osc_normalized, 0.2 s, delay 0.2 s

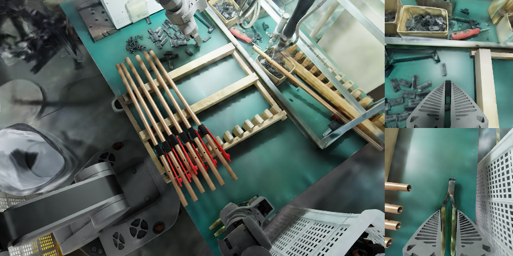R 455 -326 33, 17 2 -99, 12 -99 0, 39. L 691 313 37, 35 -6 -93, 4 -100 8, 12. Camera 353 -215 850, 15 25 -96, 86 -51 0

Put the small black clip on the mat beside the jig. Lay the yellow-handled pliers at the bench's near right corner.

[-0.003, 0.000, -0.007, 0.007, 0.004, -0.004, 0.07, 0.004, -0.005, -0.009, -0.005, -0.013, 0.000, 0.53]
